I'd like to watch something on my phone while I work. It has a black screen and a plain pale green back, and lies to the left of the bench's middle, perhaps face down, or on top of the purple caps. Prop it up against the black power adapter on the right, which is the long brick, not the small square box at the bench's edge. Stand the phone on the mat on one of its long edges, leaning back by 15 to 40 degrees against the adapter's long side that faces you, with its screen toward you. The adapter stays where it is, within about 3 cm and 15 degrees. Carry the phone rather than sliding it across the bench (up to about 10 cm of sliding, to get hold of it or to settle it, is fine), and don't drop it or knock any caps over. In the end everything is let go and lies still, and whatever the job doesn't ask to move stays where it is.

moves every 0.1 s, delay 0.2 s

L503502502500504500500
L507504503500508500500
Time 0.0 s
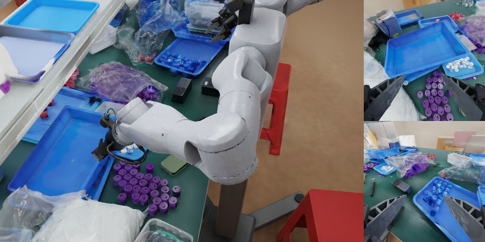C543 R531711614419556482479501598082e623634573 L442709436449580531555503583083e523625363

L513508503499513499500
L517511505498517499500
L520514506498521499500
L523515507499524499500
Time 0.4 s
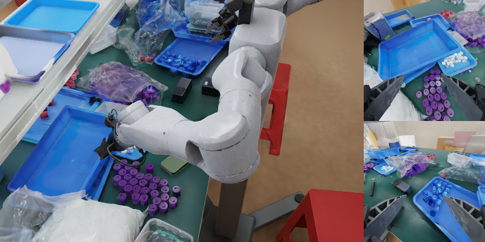C543 R531711614419556482479501598082e623634573 L446711438454580538568504573083e524624363

L524516507499525498500
L524517507498525498500
L523516509499525499500
L523515510499525499500
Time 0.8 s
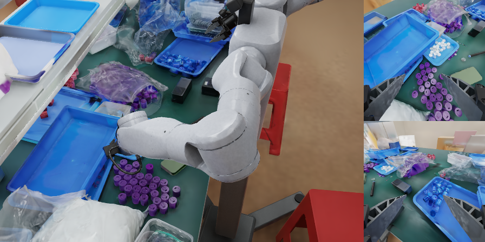C543 R531711614419556482479501598082e623634573 L457718442474582551592504540083e522625363

L523515510499525499500
L522514511499526499500
L522515511499526499500
L521515512500525499500
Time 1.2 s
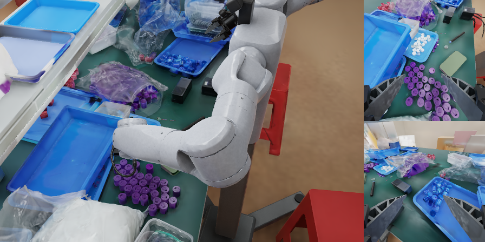C543 R531711614419556482479501598082e623634573 L467724446496584555600504502083e518631364

L522516512500525499500
L521516512499526499500
L521516512499526499500
L520515514500526499500
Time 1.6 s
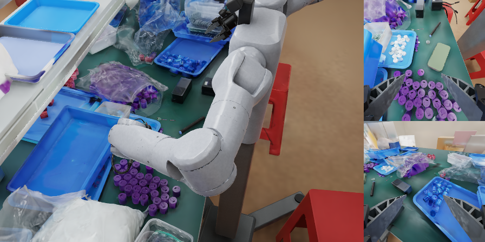C543 R531711614419556482479501598082e623634573 L477731449518585550593502464083e512641366

L518514512500523499500
L515513512500519499500
L513515511500511499500
L513516511500505499500
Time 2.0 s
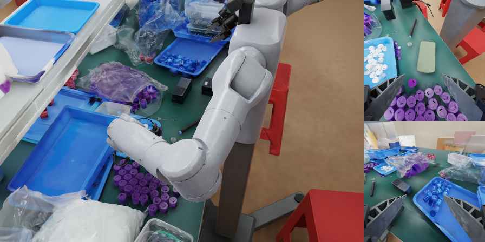C543 R531711614419556482479501598082e623634573 L484737453534585540576500435083e507652370

L510513507
L507509505
L503505502
L502502500
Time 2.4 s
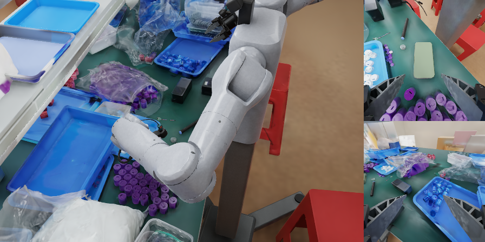C543 R531711614419556482479501598082e623634573 L488742457536585538573500431083e505656373

hold
hold
L503509503
L506516505
L510520507501499500500
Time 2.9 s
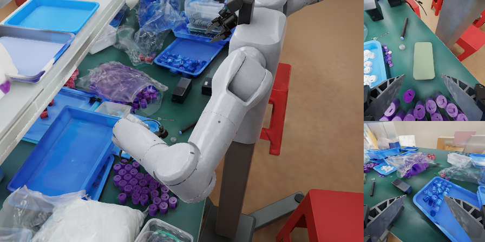C543 R531711614419556482479501598082e623634573 L488743457536585538573500432083e505657373

L510521507
L510520506
L509517507
L507514507
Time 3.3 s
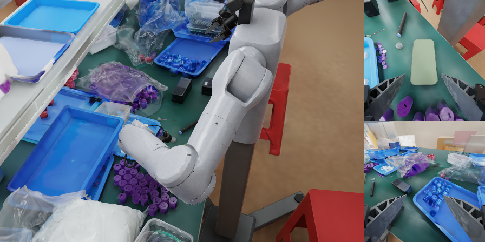C543 R531711614419556482479501598082e623634573 L491751460535585539573501432083e504661375

L506512506
L504509504
L504506503
L502503501500500500460
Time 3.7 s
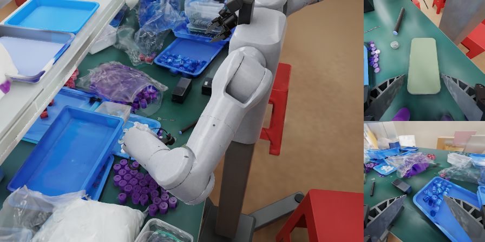C543 R531711614419556482479501598082e623634573 L493755462535585539573501432083e504664377

L501502501500500500460
L500501500500500500460
L500501500500500500460
L500501500500500500460
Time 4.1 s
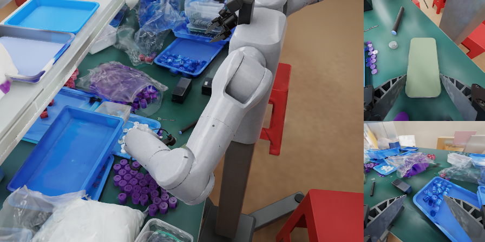C543 R531711614419556482479501598082e623634573 L494756462536585539573501432074e504665377

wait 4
L500496500
L500491500
R495501497502497499464 L500482500
R489501493503495498464 L499475501
R479499484505490497477 L498470501
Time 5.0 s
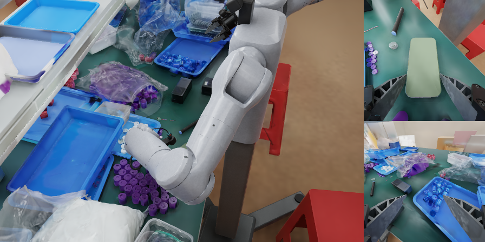C543 R531711614420557482479501598075e623634574 L494755462536585539574500432074e504664376

R474499478507487496495 L498467501
R471494469509484496500 L500468508499498496490
R472491463510481495500 L501470515497495492490
R475487459511480494500 L503474526495492485490
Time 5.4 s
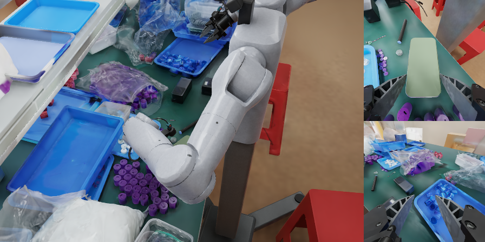C543 R522711606427564475462492592046e620633577 L495742462538584538575497434074e503660376

R478485457511481494500 L505477533494489480490
R481482456510481495500 L504479537494488479490
R483481456510480495500 L504480536494488478490
R485480456511480495500 L505480536493488478490
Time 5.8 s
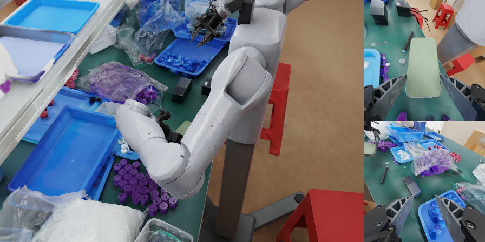C543 R513706589441574468438484576046e617632579 L498733473553576537580470448074e497666383

R487480455511480495500 L505480535493488478490
R489480455511481495500 L506479534493488477490e483505525
R489479455511481495500 L506479533493488477490e484501523
R490478455511480495500 L504479531492488479490
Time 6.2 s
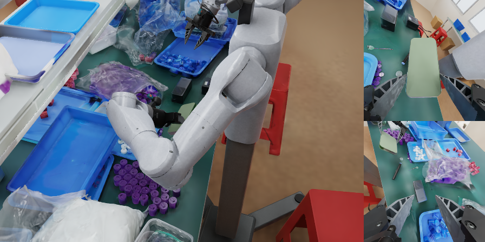C543 R509699572458584467418480554046e611633583 L500725487569559542572438468074e491672394

R490477455511479495500 L505477532492488478490
R491477454510479495500 L506475531493488477490
R492478454510479496500 L506474531493487477490e481481511
R493479454511480496500 L504476527492488478490
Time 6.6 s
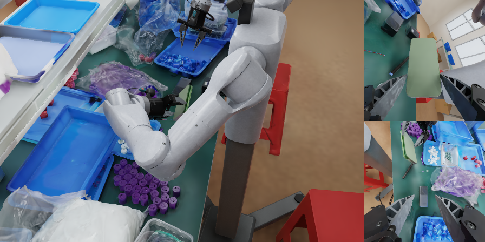C543 R507691557473592471406482531046e600634589 L502717498577543548555417486074e487673401

R493479453511480495500 L504475526491488478490
R494483456509481496500 L504478522492490481490e485479508
R494487461508483497500 L505479519493492483490e490485505
R496493471506487498500 L504483514495494488490
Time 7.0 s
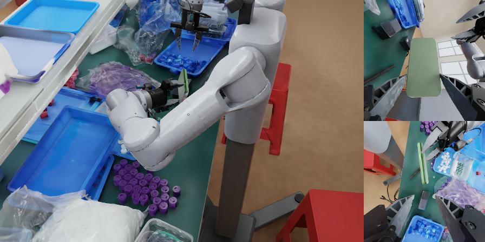C543 R505683538489598481401489500046e575634595 L504706511577521560522403506074e481666405

R497497480506490499500 L504485511497495491490
R498501488504494499500 L502489507499497493490
R500503494502497499500 L501493503500498496490e492485504
R500502499e498491499 L500496502e492485504
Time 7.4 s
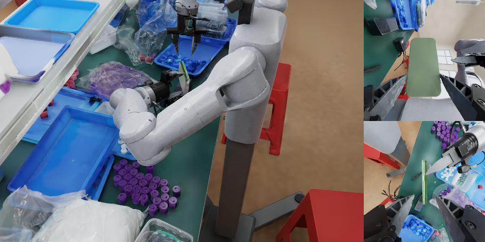C543 R504682529494599487402492485046e561629595 L505701516575514565508401512074e479662406

Re501491499 L500497500
L500496501
L500496501
L500496501
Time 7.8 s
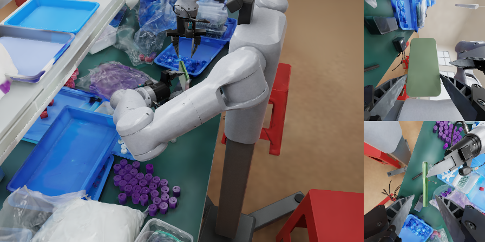C543 R504683529495599487402493484046e559627594 L505701516574514566506401513074e477659407

L500497501
L500498501
hold
hold
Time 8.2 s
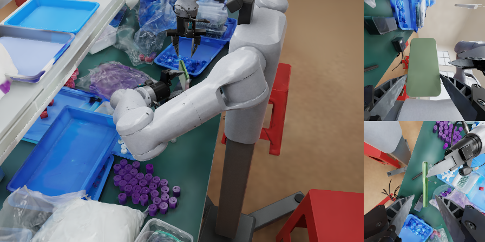C543 R504683529495599487402493484046e559627594 L505700516574513566506401513074e477659407

hold
R499507498500499500488
R499513497500499500488
R501518497500499499494
R501519496e497494499
R501519497e497491498
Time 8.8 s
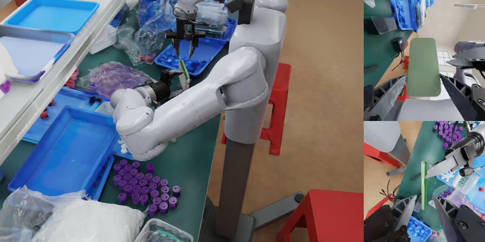C543 R504686528494599487402492483035e558627594 L505700516574513566506401513074e477659407

R500515499
R501512499
R501511499
R501509499
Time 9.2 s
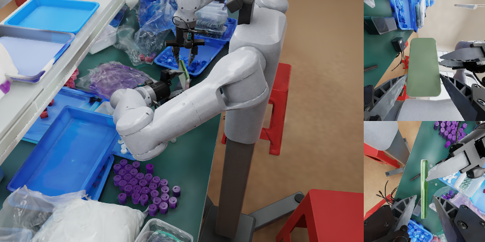C543 R503693527495599487402492483035e557626594 L505700516574513566506401513074e477659407

R501507499e497494498
R501504500501500499465e498493499
R500500501501500500465
R499499500500500500480
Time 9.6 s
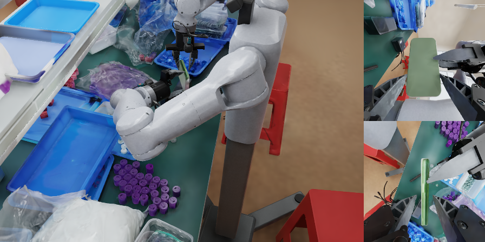C543 R504696526495599487402493483028e557626594 L505700516574513566506401513074e477659407

R500500500500500500486
R500500500500500500486
R500500500500500500486
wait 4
L500500500500500500514
L500500500500500500509
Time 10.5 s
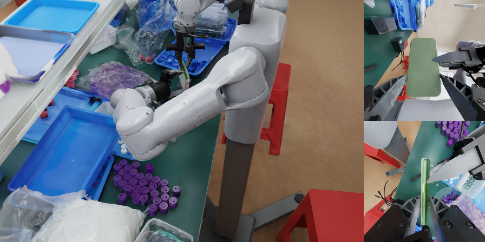C543 R504696526496599487402493483015e556625594 L505700516574513566506401513074e477659407

L500500500500500500507
L500502499
L500502499
hold
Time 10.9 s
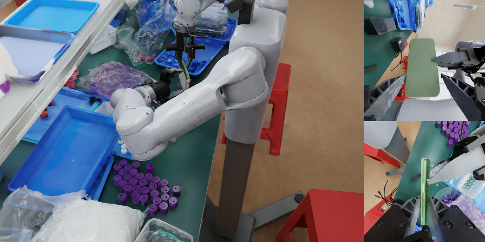C543 R504696526496599487402494483015e556625594 L505700516574512566505401512081e477659406

hold
L492500492
L484498486
R500507506 L470492477
R501515512 L463487470e493466493
R505527522501506495490 L466489473e492465496
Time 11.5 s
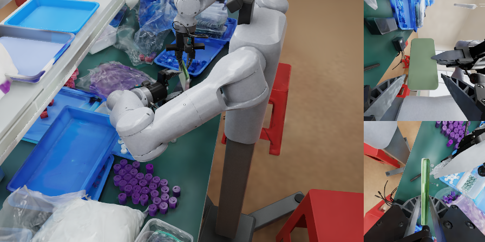C543 R503696527495599488402493482015e557626594 L500698511575511565505401511081e477656405

R507534530501510491490 L475492480
R509538538502515485490e503504501 L485495488
R510539543502520481490e496501499 L490497493e496485503
R509535548503521481490 L496499496e495485506
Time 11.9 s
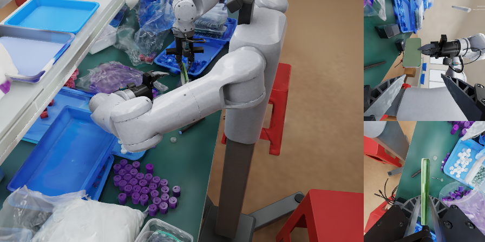C543 R505707536503599489400502491015e560628595 L491694503574512566505401512081e475647403

R509531550504520481490 L499500499
R509527543503517483490
R507524537502515486490
R506522526501510491490 Le495486509
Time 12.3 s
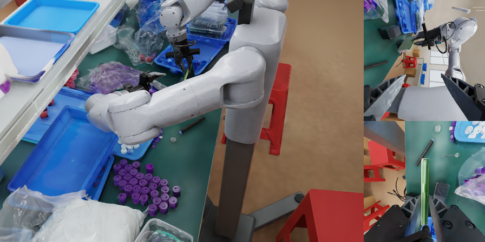C543 R509721558527596489407529523015e557630594 L489693502574512566506401512081e474642405

R505522519501505495490e489498497 Le494483512
R504516508500501497490e490495497
R501509506
R500504501
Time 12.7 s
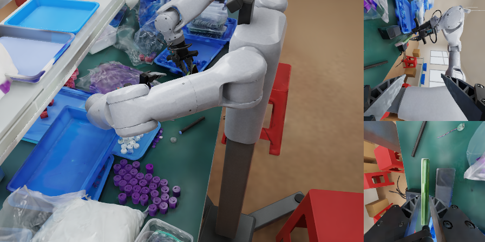C543 R511729565534593487412537531015e553631594 L489693502574513566506401512081e473640407

R502502500 Le497489508
R502501499 Le497490507
hold
hold
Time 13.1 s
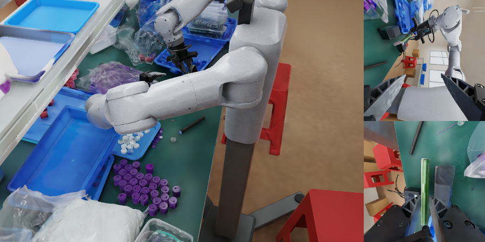C543 R510730566534593488412537531015e552631593 L489693502574513566506401512081e473638407

hold
hold
hold
hold
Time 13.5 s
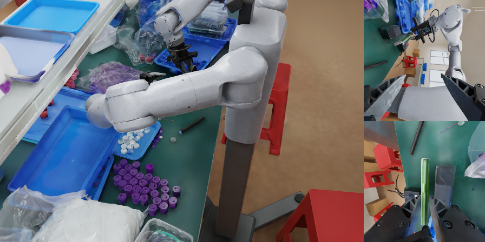C543 R510730566535593487412537531015e552631593 L489693502574513566506401513081e472637408

hold
hold
R501506499
R502513499
R502518499
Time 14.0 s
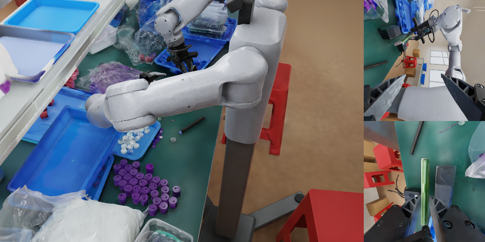C543 R511731566535593487412537531015e551631593 L489693502574513566506401512082e472637408

R502521499
R502519499
R501517500
R500513500
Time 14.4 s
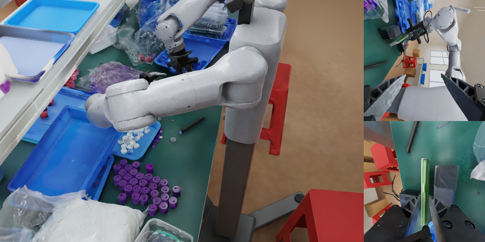C543 R511739565535593487412537531015e549634592 L489693502574512566506401512082e472637408

R500510500e492501497
R499507500e493500498
R499504502
R498502501
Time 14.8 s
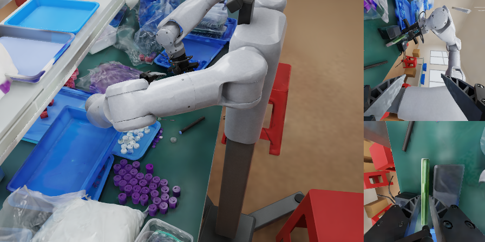C543 R512743565535593487413538531015e547636592 L489693502574512566506401512082e472637408

hold
hold
hold
R500501500499500500514
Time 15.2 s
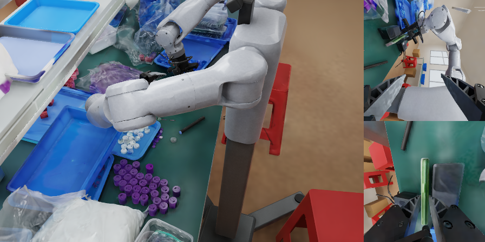C543 R511743565535593487413538531015e547636592 L489693502574512566506401512082e472637408

R500501500499500500512
R500501500500500500509
hold
hold
hold
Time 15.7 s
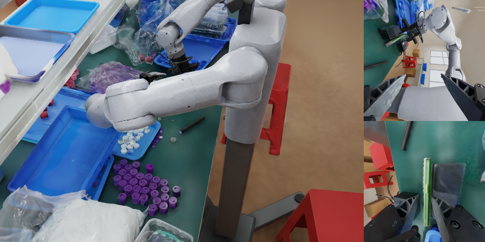C543 R512744565535593487413538531025e547636592 L489693502574512566506401512082e472637408

R498496501500500500515
R497492502500500500515
R492483503500500500508
R489477504
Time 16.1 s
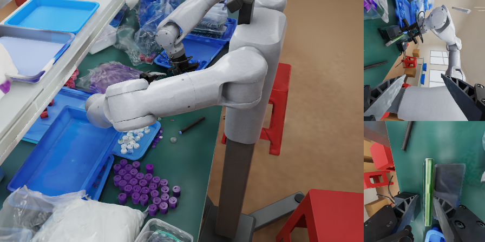C543 R512743565536592486413538531035e547635592 L489693502574512566506401512082e472637408

R486470506
R485466507
R485469506
R487474505
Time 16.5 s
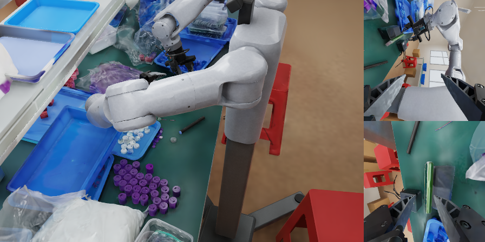C543 R508732567537592486413539530039e547631591 L489693502574512566506401512082e472637408

R491483504e496484496
R493489503e495485496
R497495504
R498498502
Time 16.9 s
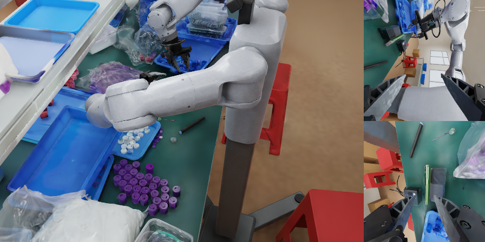C543 R504724568536592486413538531039e546626591 L489693502574512566506401512082e472637408

hold
hold
hold
hold
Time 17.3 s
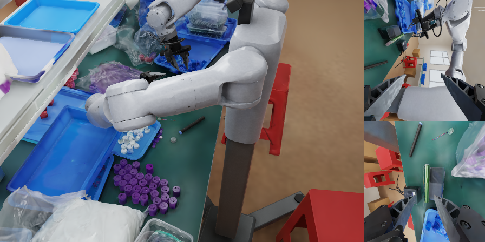C543 R504724568536592487413538531039e546625590 L489693502574512566506401512082e472637408

hold
hold
hold
hold
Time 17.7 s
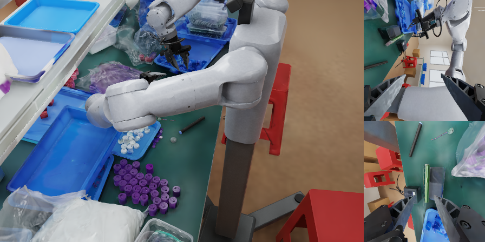C543 R504724568536592487413538531039e546625590 L489693502574512566506401512082e472637408

hold
hold
hold
hold
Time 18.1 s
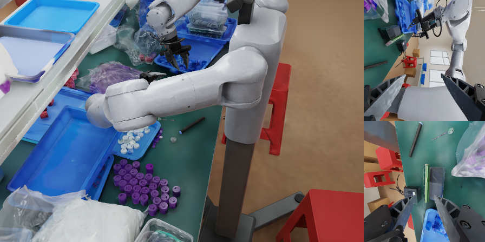C543 R504724568536592487413538531039e546625590 L489693502574512566506401512082e472637408

hold
hold
hold
hold
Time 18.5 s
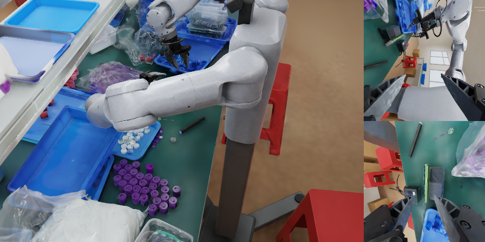C543 R504724568536592487413538531039e546625590 L489693502574512566506401512082e472637408

done
